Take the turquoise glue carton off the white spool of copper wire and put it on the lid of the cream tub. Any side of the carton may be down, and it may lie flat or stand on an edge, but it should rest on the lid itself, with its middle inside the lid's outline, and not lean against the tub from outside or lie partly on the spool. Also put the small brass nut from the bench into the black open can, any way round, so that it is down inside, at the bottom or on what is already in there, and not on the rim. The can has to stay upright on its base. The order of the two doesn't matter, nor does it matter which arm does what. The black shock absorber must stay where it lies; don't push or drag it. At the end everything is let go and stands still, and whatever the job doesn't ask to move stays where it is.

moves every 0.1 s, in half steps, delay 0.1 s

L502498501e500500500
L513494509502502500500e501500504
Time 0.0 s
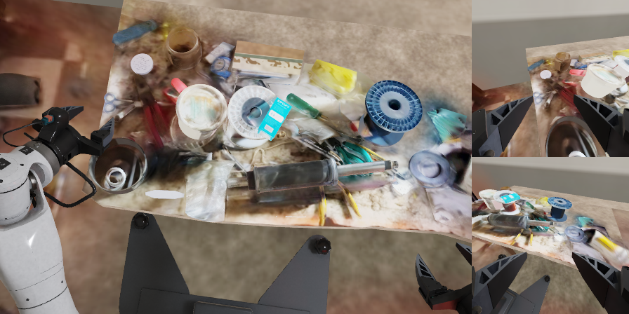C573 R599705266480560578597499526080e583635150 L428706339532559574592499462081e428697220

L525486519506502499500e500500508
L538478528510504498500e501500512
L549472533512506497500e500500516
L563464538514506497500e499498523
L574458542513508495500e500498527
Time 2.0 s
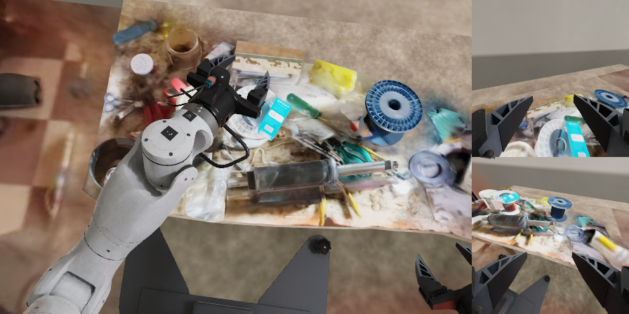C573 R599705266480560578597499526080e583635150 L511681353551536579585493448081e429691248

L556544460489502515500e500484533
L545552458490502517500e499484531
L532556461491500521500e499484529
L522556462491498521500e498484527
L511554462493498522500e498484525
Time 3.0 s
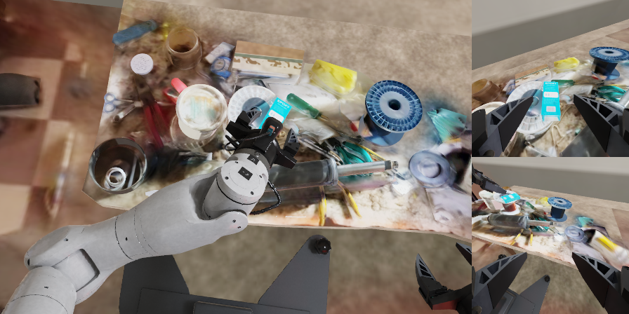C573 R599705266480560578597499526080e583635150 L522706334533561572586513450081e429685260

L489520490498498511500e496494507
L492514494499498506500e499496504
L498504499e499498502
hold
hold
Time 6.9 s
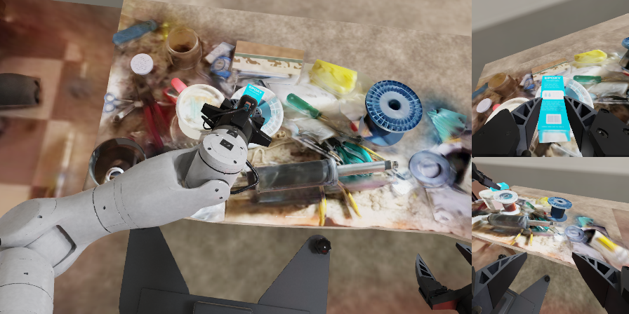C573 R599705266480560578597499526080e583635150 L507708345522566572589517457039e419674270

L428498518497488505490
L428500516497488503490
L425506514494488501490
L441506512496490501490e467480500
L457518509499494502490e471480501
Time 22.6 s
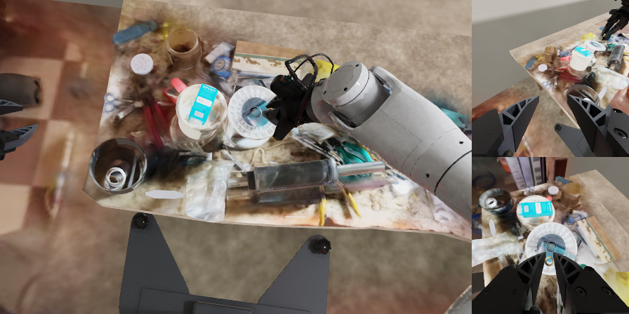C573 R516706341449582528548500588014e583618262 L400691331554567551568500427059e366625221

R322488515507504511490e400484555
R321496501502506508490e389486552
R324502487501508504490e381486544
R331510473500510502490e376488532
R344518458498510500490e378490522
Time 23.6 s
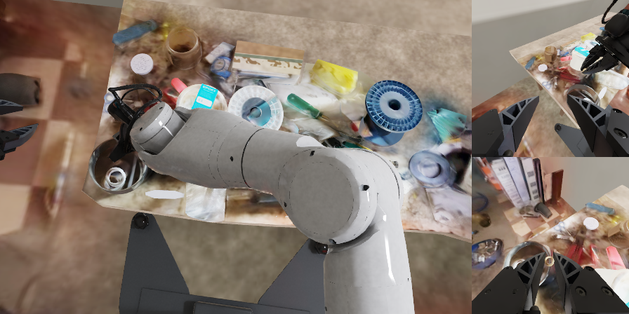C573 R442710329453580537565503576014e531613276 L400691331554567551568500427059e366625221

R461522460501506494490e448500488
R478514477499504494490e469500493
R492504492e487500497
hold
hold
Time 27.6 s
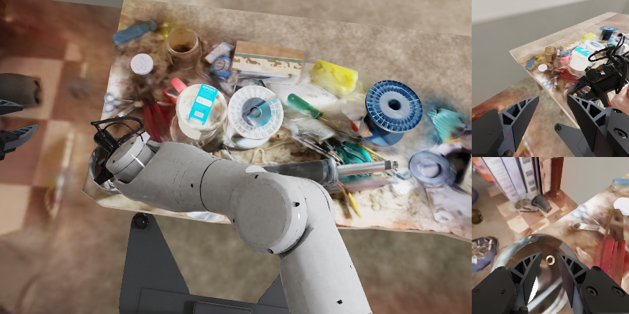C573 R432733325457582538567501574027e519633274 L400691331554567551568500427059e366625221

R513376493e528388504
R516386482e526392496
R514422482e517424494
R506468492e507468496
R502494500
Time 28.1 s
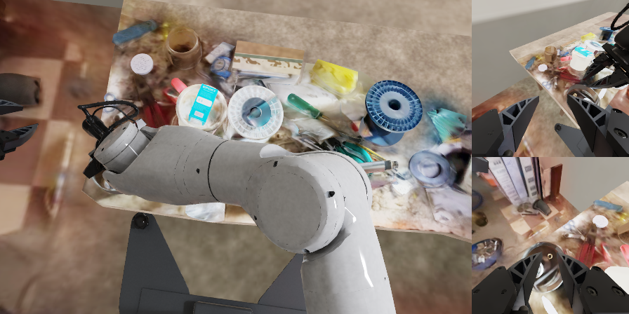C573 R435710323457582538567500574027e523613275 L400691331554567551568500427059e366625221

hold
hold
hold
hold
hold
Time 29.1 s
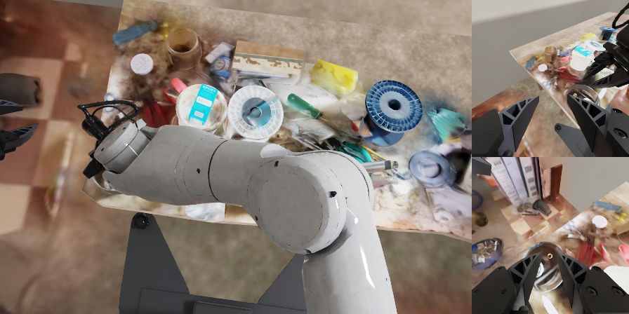C573 R435709323457582538567500574027e524612275 L400691331554567551568500427059e366625221

hold
hold
hold
hold
hold
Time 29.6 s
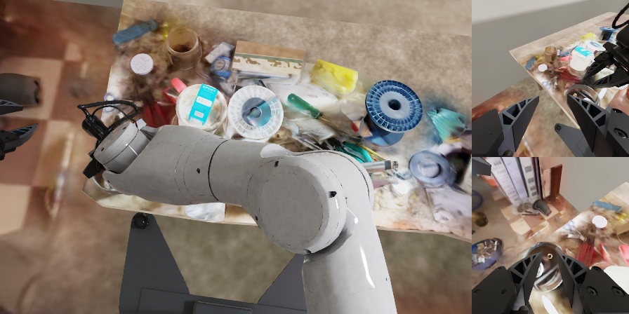C573 R435709323457582538567500574027e524612275 L400691331554567551568500427059e366625221

done
